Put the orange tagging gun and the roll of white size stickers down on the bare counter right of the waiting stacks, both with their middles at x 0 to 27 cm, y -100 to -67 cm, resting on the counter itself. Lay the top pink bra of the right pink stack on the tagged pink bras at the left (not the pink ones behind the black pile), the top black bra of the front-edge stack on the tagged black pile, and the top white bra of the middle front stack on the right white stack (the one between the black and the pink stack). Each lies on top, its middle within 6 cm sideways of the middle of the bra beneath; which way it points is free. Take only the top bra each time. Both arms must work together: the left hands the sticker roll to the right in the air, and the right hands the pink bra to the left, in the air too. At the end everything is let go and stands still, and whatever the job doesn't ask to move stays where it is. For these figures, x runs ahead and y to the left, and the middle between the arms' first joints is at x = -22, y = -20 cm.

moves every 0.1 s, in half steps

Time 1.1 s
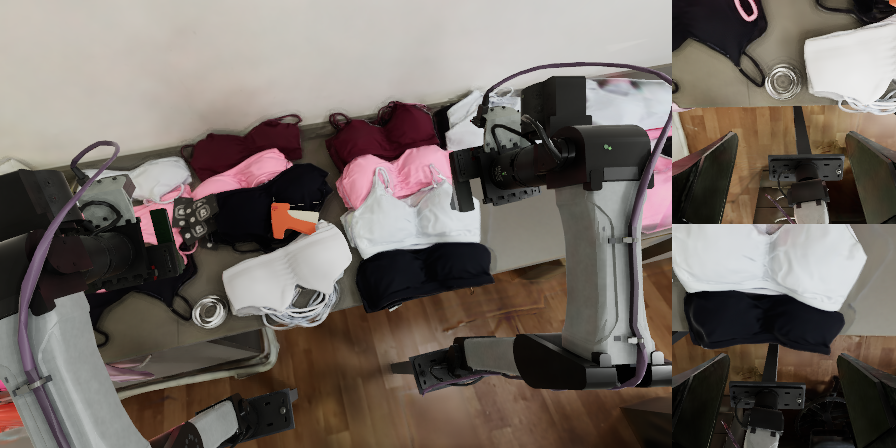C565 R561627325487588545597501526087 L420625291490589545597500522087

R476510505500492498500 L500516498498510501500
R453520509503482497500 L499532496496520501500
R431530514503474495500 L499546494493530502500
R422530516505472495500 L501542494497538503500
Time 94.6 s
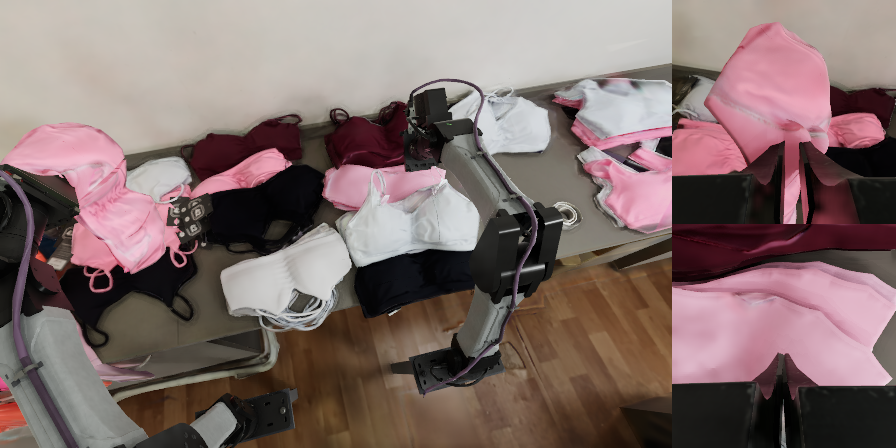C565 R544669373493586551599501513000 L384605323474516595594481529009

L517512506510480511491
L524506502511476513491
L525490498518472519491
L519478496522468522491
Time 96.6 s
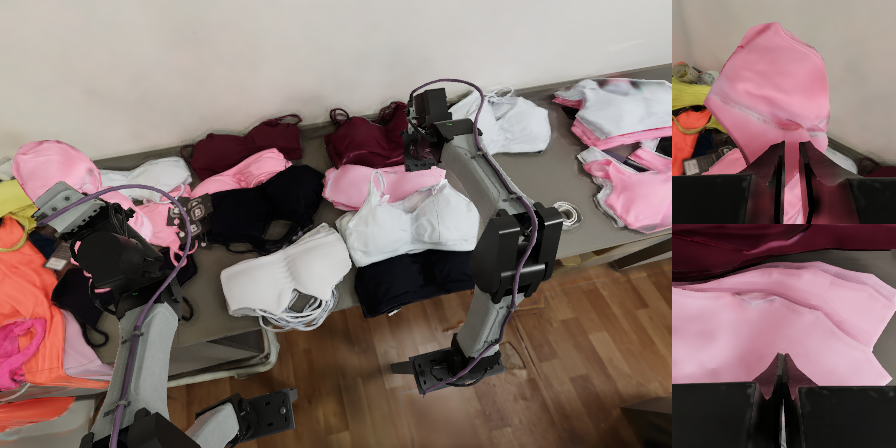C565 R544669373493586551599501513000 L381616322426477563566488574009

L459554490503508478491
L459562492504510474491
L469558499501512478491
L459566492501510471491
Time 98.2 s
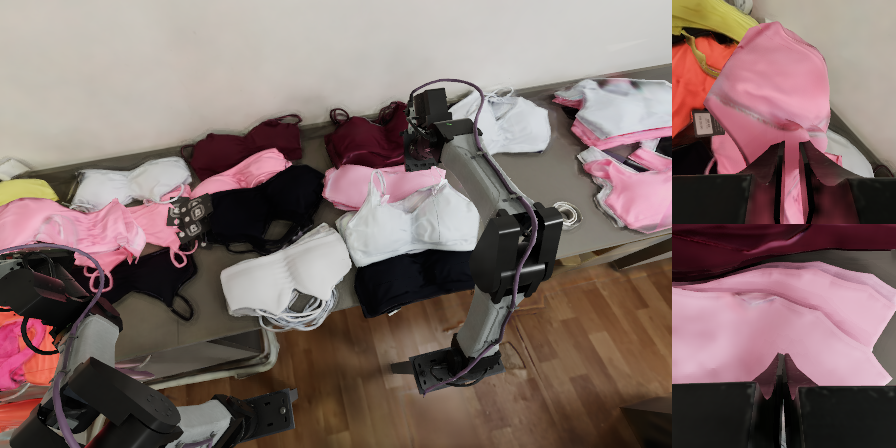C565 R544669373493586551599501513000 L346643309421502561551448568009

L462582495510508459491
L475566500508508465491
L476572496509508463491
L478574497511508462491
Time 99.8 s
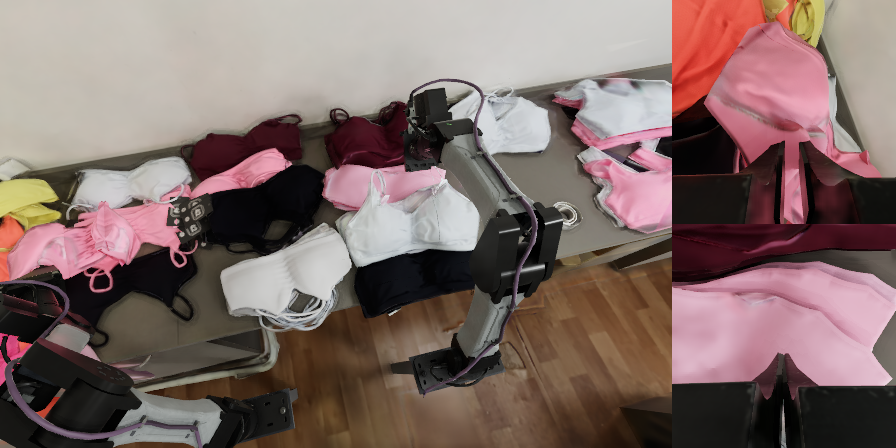C565 R544669373493586551599501513000 L330667304427522565527422556009

L500544500501502480491
L502544499499502479491
L507542498498502481491
L509538498498502483491
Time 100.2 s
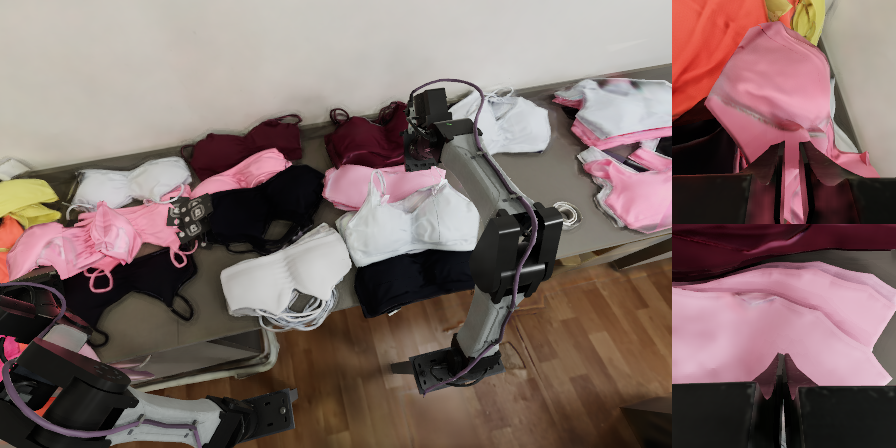C565 R544669373493586551599501513000 L329667304428522566526420555009

L509538498496502483491
L509540498496502483491
L509540498495500485491
L509540498495500485491
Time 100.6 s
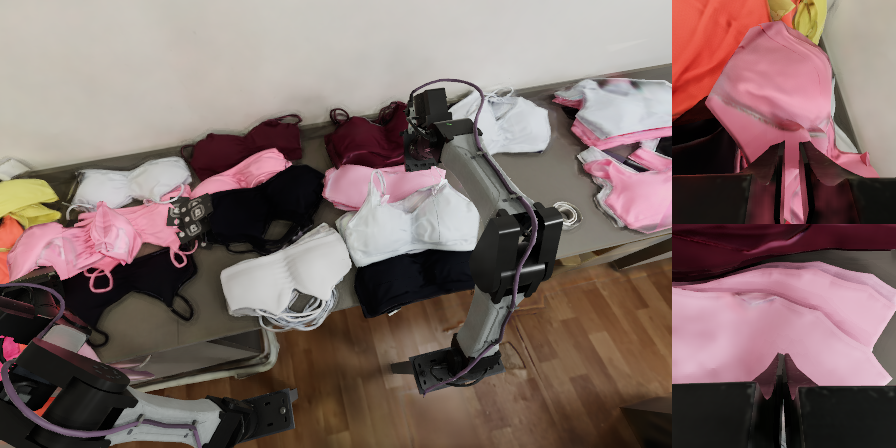C565 R544669373493586551599501513000 L329668304428523566524420555009

L511536498495500486491
L510532500495500488491
L510528500496502489491
L508526500496500491491
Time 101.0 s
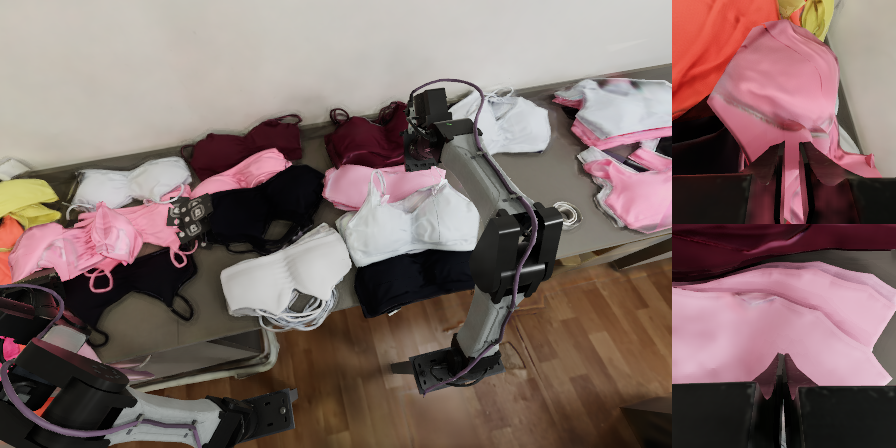C565 R544669373493586551599501513000 L329669303428525565522420555009

L508522500496500493491
L508518500497502495491
L506514499
L506512501
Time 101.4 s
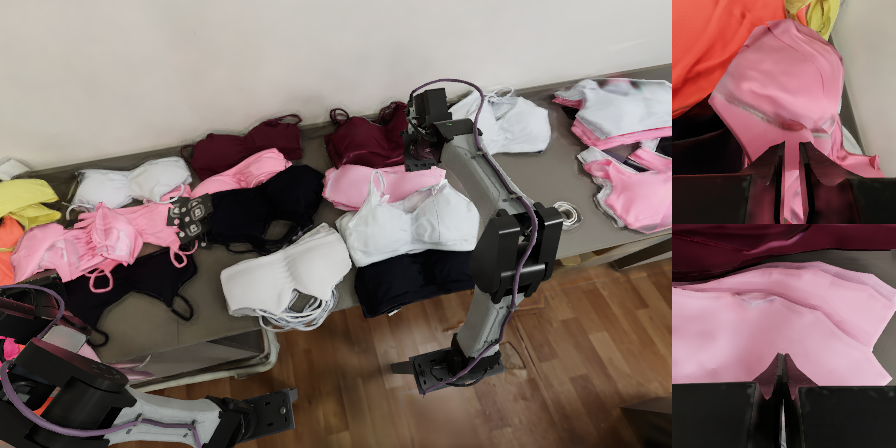C565 R544669373493586551599501513000 L329671303429526565521419556009

L506508501
L506508501
L506508501
L506506501
L504506501
L504506501
L504506501
L504504501
L504504501
L504504501
R500506500 L504504501499500498521
R502514500 L504504501499500498521
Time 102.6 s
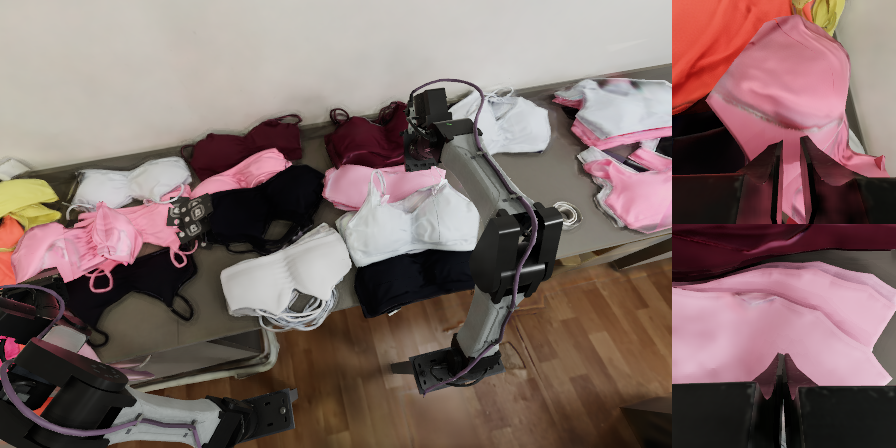C565 R544669373493586551599501513000 L330674303430531565517420557020

R502520500 L515490489500500500517
R502528500 L512442482505498512500
R502534499 L512402474509498521500
R502538499 L509372469512496526500
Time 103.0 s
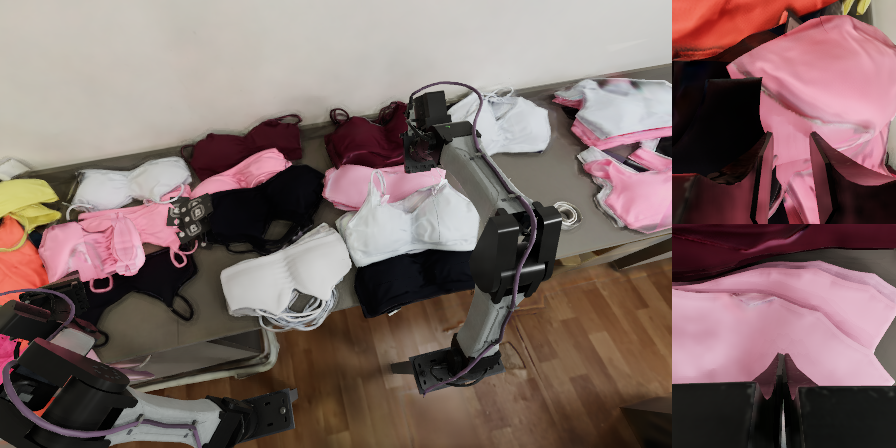C565 R544671373493586551599501513000 L338681301436541565510421560029

R504536501 L506356466511496529508
R504536501 L500350467511494529508
R504536501 L496356464509494529511
R504534501 L496368466510494527507
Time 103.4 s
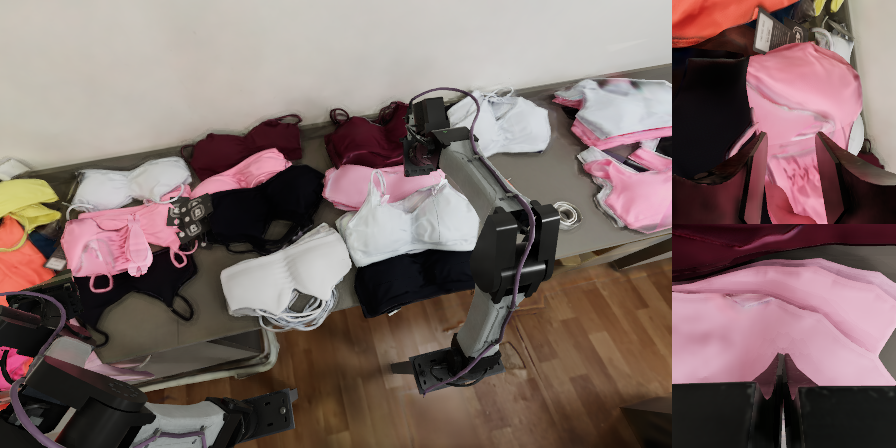C565 R545675373493586551599501512000 L342670297435538566512420558040

R503530503 L497382470508494527500
R501524502 L491402477507494524500
R502522500 L489404479507494524507
R500522498 L487404478508494527507
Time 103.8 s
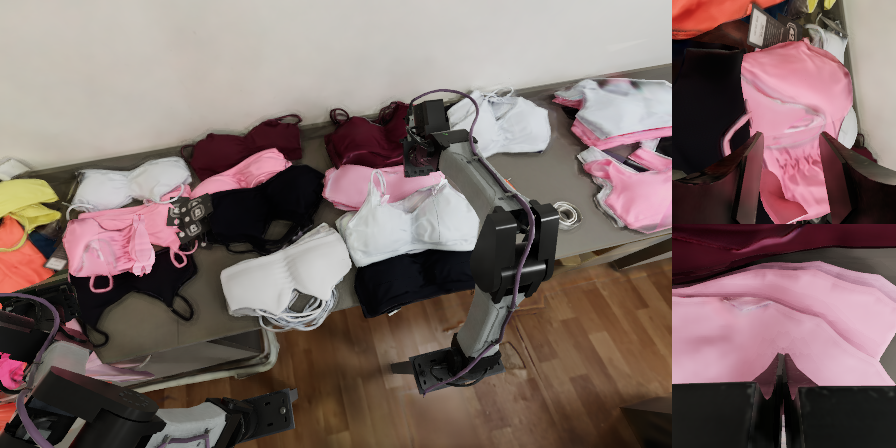C565 R545676374493585552599501512000 L345667296436540566511420559047

R501520496 L485398478508494529505
R501520496 L485394478509494531500
R501520496 L484394480509494531500
R501518496 L484396480509494529500
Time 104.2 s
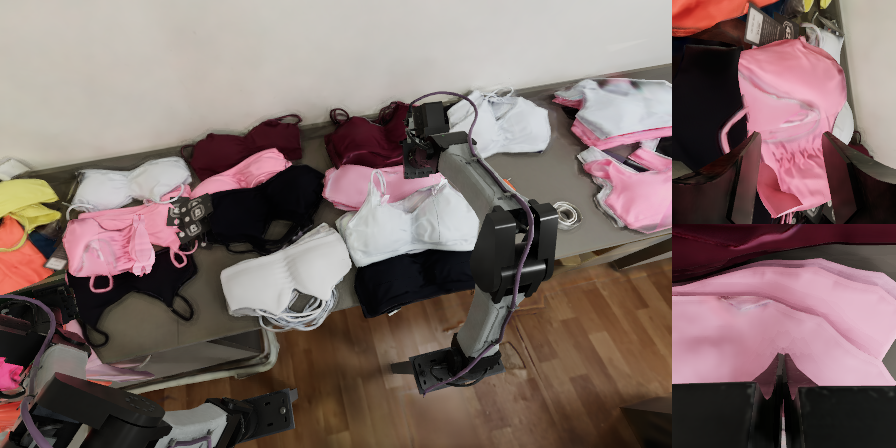C565 R545678373493585551599501512000 L346665294436539566511420558049

R500510500 L485398478508494529500
L482402479508494529500
L479406483507494530500
L477410486507494530500
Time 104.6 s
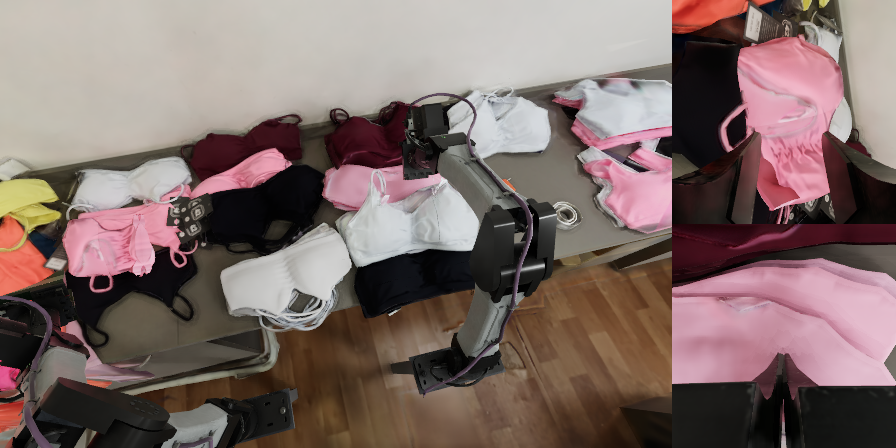C565 R545678374493585552599501512000 L347663293436540566510420559049

L476410488509494531500
L476408488509494531500
L476408488509494531500
L476414490509494529500
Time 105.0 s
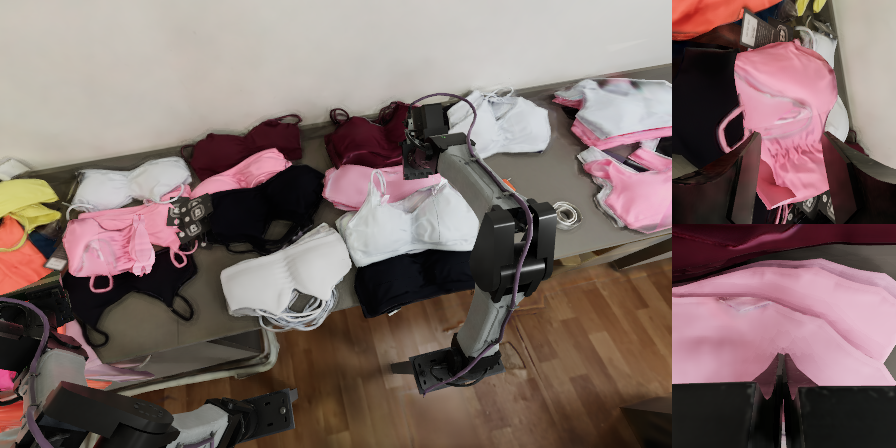C565 R545678374493585552599500512000 L346661292435538566512420558049

L479432495507494524500
L480454499506496518500
L484470500503496513500
L485478501502496509500
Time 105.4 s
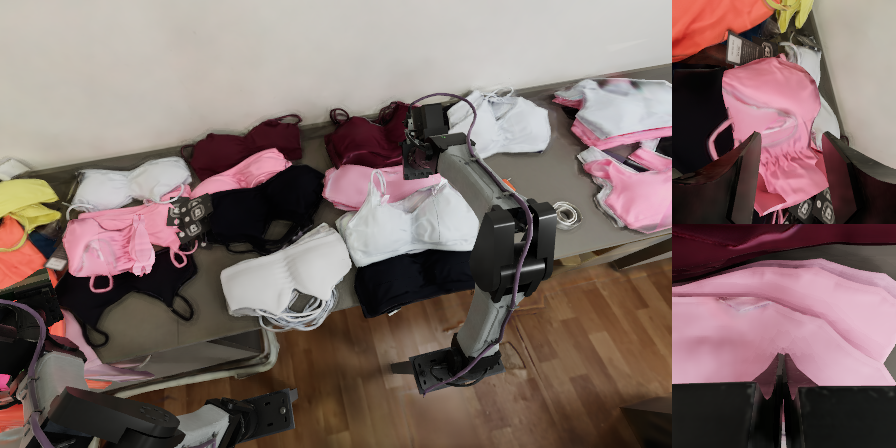C565 R545678374493585552599500512000 L345654292432530566519419556049

L488484499502496507500
L494492499
hold
hold
